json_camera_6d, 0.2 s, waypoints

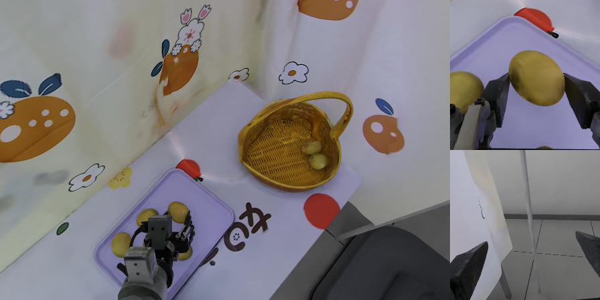R 520 -238 705, -84 -30 44, 48 -80 37, 88. L -113 154 693, 8 -40 91, 100 -1 -10, 51. Camera 753, -1 -41 -91
{"right": {"position": [0.520, -0.238, 0.705], "rotation": [-0.245, -0.521, -0.818, 0.476, -0.800, 0.366], "gripper": 0.088}, "left": {"position": [-0.113, 0.154, 0.693], "rotation": [-0.047, -0.917, -0.397, 0.995, -0.010, -0.096], "gripper": 0.051}}

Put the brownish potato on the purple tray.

{"right": {"position": [0.520, -0.238, 0.705], "rotation": [-0.245, -0.521, -0.818, 0.476, -0.800, 0.366], "gripper": 0.088}, "left": {"position": [-0.119, 0.168, 0.711], "rotation": [-0.049, -0.916, -0.397, 0.995, -0.012, -0.095], "gripper": 0.038}}
